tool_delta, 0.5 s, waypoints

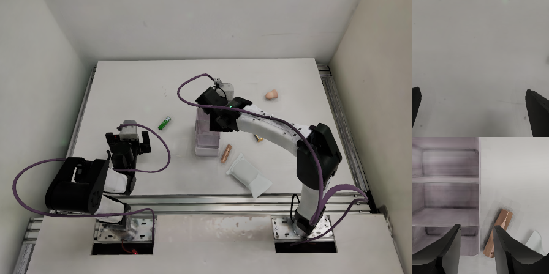R 43 793 510, 1 79 62, 100 2 -4, 29. L -294 860 501, -12 23 97, 99 10 10, 90. Camera 939, -1 86 50, 100 1 0

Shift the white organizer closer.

R500500502496502500499 L500500500
